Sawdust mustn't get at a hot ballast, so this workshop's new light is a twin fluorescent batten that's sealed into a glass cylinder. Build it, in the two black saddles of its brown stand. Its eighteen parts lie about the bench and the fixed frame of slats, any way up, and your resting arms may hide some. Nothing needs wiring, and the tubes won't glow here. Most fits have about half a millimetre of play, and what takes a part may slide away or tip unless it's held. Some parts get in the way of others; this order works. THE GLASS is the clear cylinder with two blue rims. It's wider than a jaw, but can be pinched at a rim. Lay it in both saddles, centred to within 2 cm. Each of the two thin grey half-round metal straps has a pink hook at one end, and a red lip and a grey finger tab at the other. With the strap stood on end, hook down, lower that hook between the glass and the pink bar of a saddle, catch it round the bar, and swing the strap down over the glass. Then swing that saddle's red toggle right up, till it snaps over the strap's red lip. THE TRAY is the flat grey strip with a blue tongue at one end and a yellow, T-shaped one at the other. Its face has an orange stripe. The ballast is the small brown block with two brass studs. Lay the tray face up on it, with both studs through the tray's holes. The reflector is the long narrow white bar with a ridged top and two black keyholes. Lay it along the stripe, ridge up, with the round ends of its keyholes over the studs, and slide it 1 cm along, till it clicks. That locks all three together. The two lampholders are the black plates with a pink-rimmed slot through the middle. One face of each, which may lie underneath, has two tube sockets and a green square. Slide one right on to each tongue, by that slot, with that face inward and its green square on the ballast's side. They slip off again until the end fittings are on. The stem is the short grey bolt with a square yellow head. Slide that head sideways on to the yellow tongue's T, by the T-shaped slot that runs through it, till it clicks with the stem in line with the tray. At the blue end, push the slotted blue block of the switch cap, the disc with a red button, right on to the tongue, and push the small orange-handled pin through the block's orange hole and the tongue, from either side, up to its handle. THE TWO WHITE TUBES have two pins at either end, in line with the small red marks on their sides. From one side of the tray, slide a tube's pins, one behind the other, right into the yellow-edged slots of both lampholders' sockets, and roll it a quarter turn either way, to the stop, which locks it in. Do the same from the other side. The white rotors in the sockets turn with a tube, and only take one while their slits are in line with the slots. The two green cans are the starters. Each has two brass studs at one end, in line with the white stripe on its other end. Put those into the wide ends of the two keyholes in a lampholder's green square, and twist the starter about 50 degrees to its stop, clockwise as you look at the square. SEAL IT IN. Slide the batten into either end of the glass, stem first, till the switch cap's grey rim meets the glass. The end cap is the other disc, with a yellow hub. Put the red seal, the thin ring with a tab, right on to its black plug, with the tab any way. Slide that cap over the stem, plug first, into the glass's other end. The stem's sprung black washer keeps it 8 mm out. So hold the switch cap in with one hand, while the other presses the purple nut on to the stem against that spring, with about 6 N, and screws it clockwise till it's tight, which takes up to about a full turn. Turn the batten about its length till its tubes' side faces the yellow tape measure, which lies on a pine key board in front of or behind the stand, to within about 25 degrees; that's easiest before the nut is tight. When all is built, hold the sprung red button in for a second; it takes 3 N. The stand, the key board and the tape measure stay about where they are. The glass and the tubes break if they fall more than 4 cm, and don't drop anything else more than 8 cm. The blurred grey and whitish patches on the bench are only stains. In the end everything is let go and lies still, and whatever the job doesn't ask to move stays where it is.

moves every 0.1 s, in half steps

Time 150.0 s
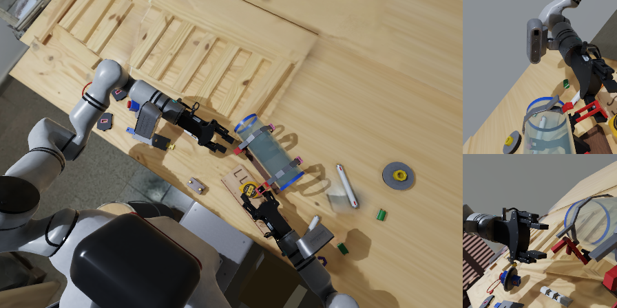C577 R497670257442523578570563534063e510640156 L482654287582533453447575460040e383630285

R496492499486506534500
R497490500484506532500
R499490501484506532500
R499490501484506532500
R499490501484506532500
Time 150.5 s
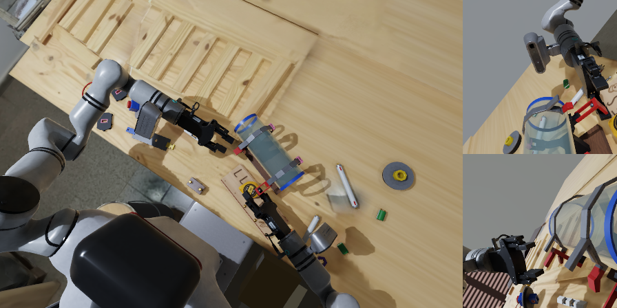C577 R497668257441517579551584520063e511640156 L482654287582533453447575460040e383630285

R501490501484504532500
R501492501483504534500
R501492501483504534500
R501490501484504532500
R503490500483504531500
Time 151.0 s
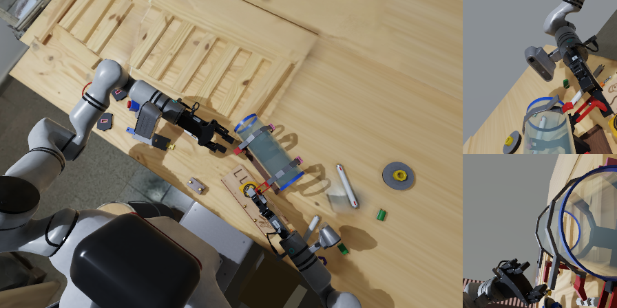C577 R498665258440510580519598501063e513640157 L482654287582533453447575460040e383630285

R503490500484502532500
R504490501486502534500
R504486501487500535500
R504484501488500534500
R504486504486500534500
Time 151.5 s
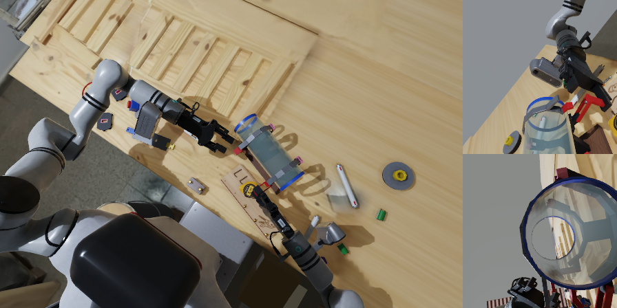C577 R499662258440503580490599489063e515639158 L482654287582533453447575460040e383630285

R504486504484500532500
R507486504481500530500
R507486504479500530500
R507490507479500530500
R507492507479500530500
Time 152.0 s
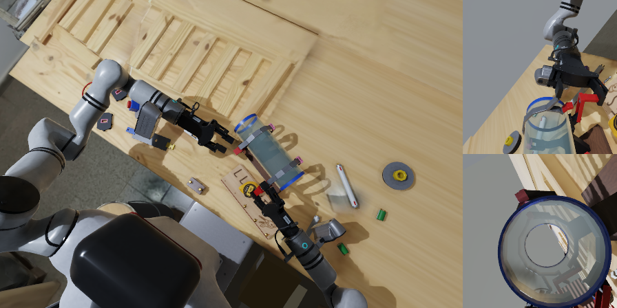C577 R501659259440500580458586469063e518638158 L482654287582533453447575460040e383630285

R507494507479500530500
R510494507479500527500
R510498507487500515500
R508502506
hold
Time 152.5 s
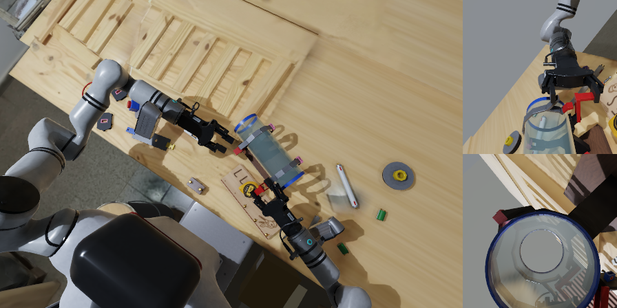C577 R502658260440499580446574460063e521638158 L482654287582533453447575460040e383630285

hold
hold
R503502500499502499490
R504500501499502499490
R504500501499500499485
